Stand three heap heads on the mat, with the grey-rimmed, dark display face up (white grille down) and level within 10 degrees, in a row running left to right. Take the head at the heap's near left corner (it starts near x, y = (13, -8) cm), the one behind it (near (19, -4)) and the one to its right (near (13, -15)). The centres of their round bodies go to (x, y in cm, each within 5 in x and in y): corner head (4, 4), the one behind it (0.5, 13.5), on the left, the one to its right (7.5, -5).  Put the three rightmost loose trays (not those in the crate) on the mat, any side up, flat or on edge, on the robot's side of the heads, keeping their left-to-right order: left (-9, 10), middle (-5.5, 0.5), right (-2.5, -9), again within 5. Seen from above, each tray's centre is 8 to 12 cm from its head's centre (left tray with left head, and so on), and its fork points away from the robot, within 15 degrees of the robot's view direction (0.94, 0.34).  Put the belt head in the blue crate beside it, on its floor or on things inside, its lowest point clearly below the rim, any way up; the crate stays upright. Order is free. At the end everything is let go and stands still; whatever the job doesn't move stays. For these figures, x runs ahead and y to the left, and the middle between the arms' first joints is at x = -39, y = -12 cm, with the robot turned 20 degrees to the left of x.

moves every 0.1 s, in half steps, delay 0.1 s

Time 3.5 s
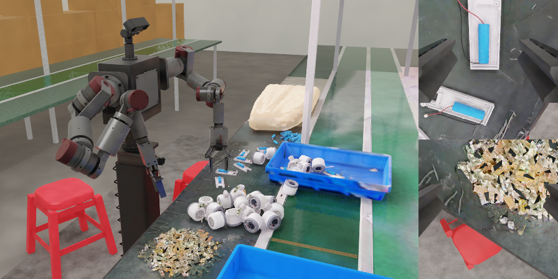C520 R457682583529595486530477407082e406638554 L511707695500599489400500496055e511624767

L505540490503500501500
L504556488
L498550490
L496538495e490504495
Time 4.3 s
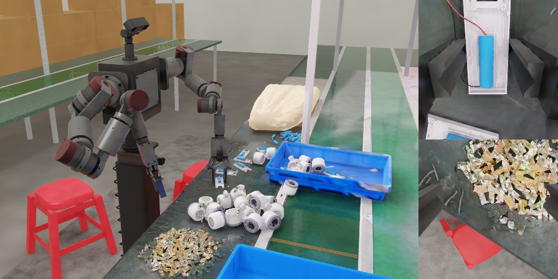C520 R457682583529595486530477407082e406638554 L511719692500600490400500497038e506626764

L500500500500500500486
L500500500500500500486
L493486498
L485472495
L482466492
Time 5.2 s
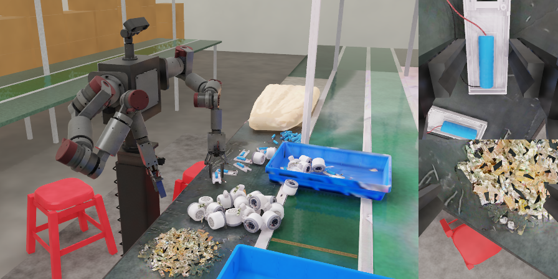C520 R457682583529595486530477407082e406638554 L507713691500600490400500497038e506622763

hold
hold
hold
L497500497498492501490
L493500492497484503490
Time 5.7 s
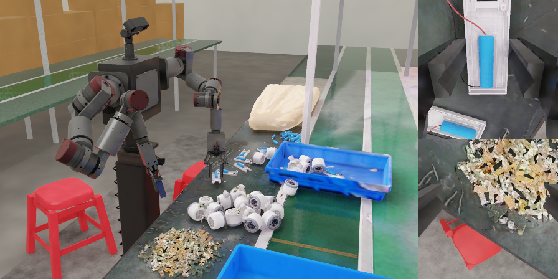C520 R457682583529595486530477407082e406638554 L507712690500600490400500496038e507621762

L486498480496466506490
L481496471493450509490
L471494462490438512490
L469494456488426515490e493492494
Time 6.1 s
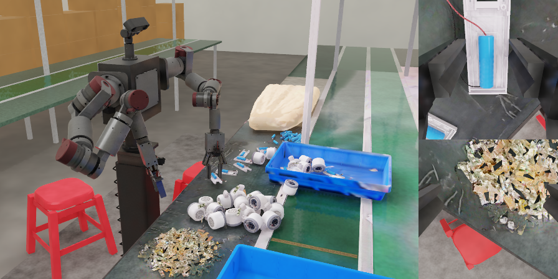C520 R457682583529595486530477407082e406638554 L505712686499599486407494465038e506621762

L466494453488424515490e493490492
L469492452488424515490
L471496455490432512490
L471502462491440510490
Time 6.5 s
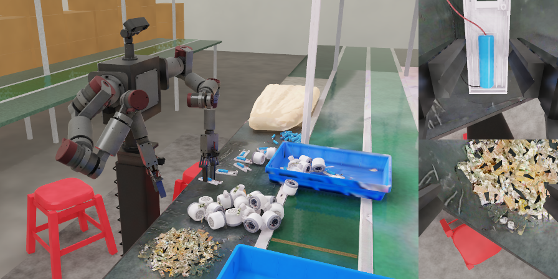C520 R457682583529595486530477407082e406638554 L498710676499597476443480420038e504621761

L478518476494462507490
L488530485495480504490
L493530494499490503490e492502496
L496528500e494496496
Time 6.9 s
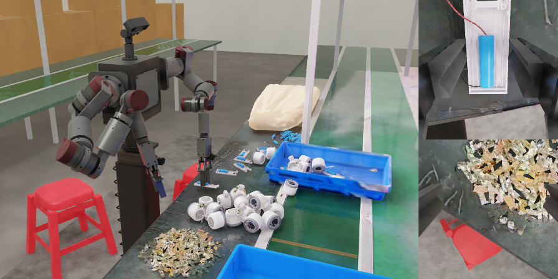C520 R457682583529595486530477407082e406638554 L494714671501596472467474409038e501624759

L502512499500500500515
L500504500500500500515
L500500500500500500512
hold
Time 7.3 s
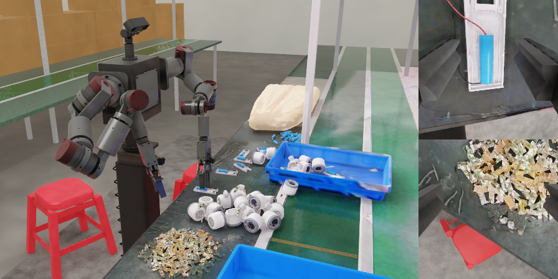C520 R457682583529595486530477407082e406638554 L494717671501596472467474409050e500623759

hold
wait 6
L499490503
L500480506
L508462523502500499500
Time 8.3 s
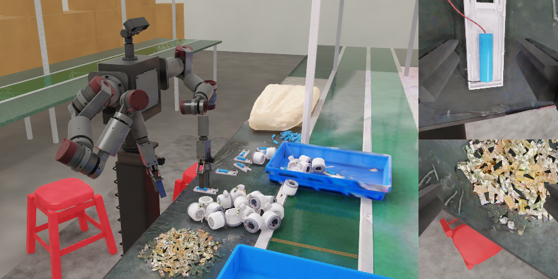C520 R457682583529595486530477407082e406638554 L494716672501596472467474409051e501622759

L516450537504500499500
L542460572509500497500
L560474604515498494500e571468548
L571482619518498491500e569472555
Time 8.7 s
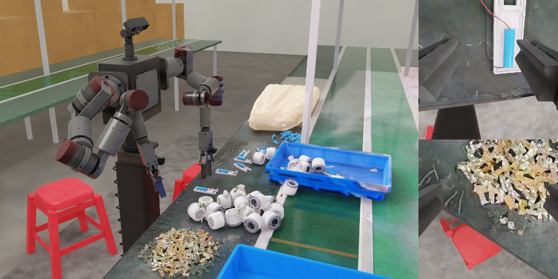C520 R457682583529595486530477407082e406638554 L498708683502597477467479408051e511618765

L572484620518498491500
L569488617519496493500
L568490616519496493500
L554504589513498495500
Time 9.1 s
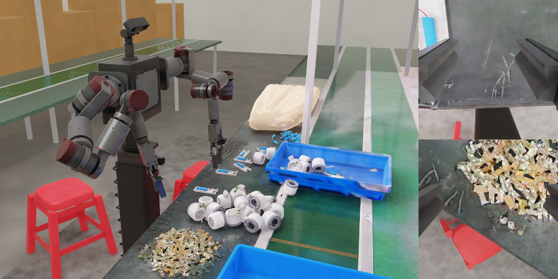C520 R457682583529595486530477407082e406638554 L511705708508599491467494406051e522614776

L541520564509498497500
L523530532
L510534509
L503522501
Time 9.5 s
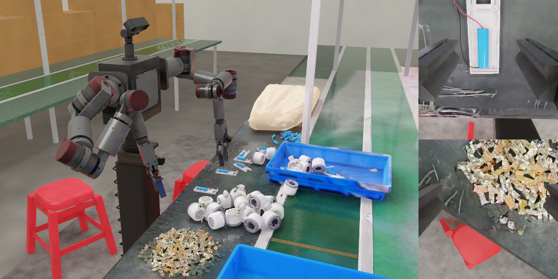C520 R457682583529595486530477407082e406638554 L518709718510599497468500405051e527615782

L501508502e499514503
hold
hold
hold
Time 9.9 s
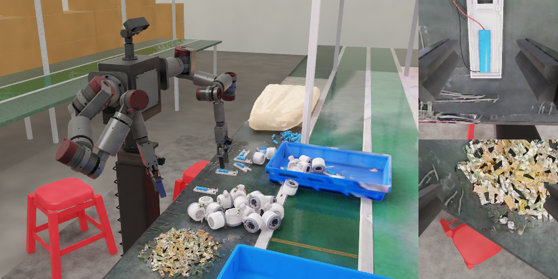C520 R457682583529595486530477407082e406638554 L518711719510599497468500405051e527618782

hold
L500508500
L503516501
L503530501
L503542503
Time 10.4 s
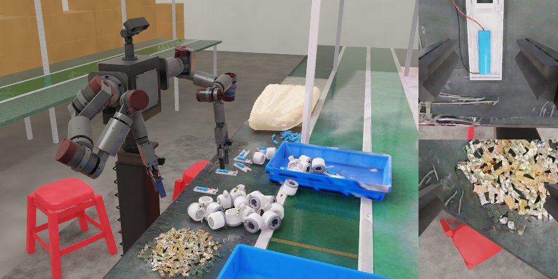C520 R457682583529595486530477407082e406638554 L519713719510599497468500405051e526619783

L503536501
L501526502
L500514500500498500472
L500504500500498500472
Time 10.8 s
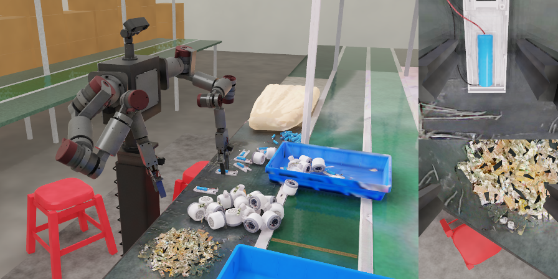C520 R457682583529595486530477407082e406638554 L519719719510599497468500405047e526622783

L500500500500500500481
L500500500500500500486
L500500500500500500486
L500500500500500500486
L493486494
L489472487
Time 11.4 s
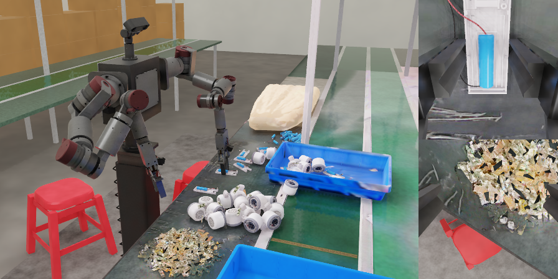C520 R457682583529595486530477407082e406638554 L519719719510599497468500405038e525622782

L487466483
L487466483
L492478490
L499492496
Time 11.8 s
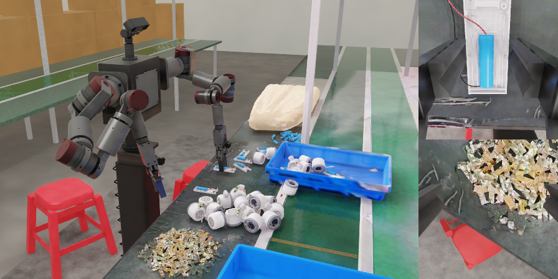C520 R457682583529595486530477407082e406638554 L517714716510599497468500405038e524619780

hold
hold
L494500489
L489500481
L475498462499502498490
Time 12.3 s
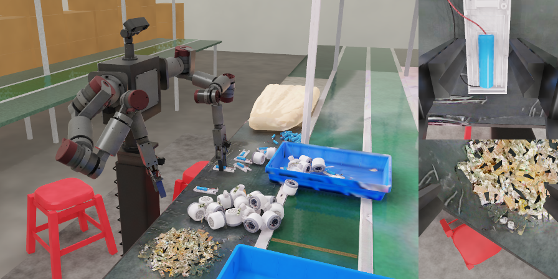C520 R457682583529595486530477407082e406638554 L516713715510599497469500405038e523619778

L467498446499504498490
L458498432
L452496428500504500490
L456500437
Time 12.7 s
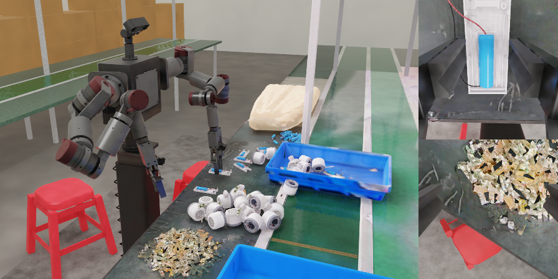C520 R457682583529595486530477407082e406638554 L510713704510599497467500406038e515618768

L464506447
L476518468
L485528482
L491530493
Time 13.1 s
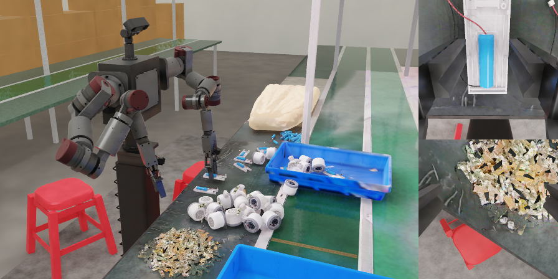C520 R457682583529595486530477407082e406638554 L504715694511599496466500406038e504618760

L495528498
L498516501500502500515
L501506502500502500515
L500500500500500500512
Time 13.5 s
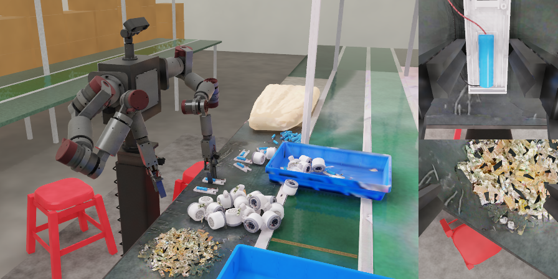C520 R457682583529595486530477407082e406638554 L503719694510599496466500406044e502621759

hold
hold
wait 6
L501486502
L499472503
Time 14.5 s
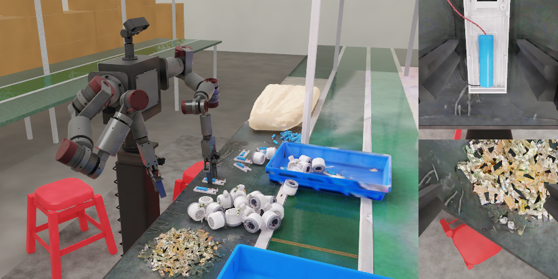C520 R457682583529595486530477407082e406638554 L503719694510599496466500406051e503620760

L508460510501504502500
L516456520501508502500
L535466538498516501500
L552478555498522501500
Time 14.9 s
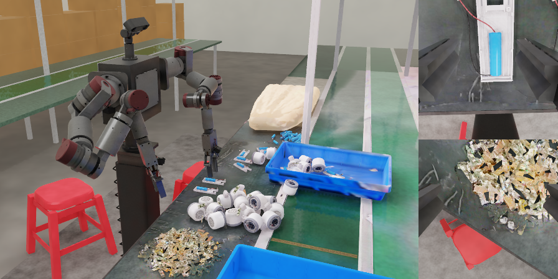C520 R457682583529595486530477407082e406638554 L505712697509600496461500408051e509617763

L572484574500528500500
L580486584500532500500
L588486595500534500500
L593484602500538500500
